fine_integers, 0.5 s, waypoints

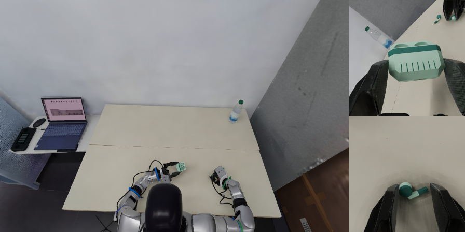R 288 -268 11, 59 45 -68, 60 -80 -1, 31. L 305 -51 83, 35 -94 -1, -62 -22 -76, 54. Camera -78 -17 1008, 65 -1 -76, 1 -100 2
28789,-26763,1146,-25250,-8391,-11045,3149,30505,-5134,8297,10570,-17824,20159,5387

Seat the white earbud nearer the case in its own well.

28860,-26986,1141,-25263,-8382,-11035,4550,30485,-5122,8286,10563,-17810,20178,1317
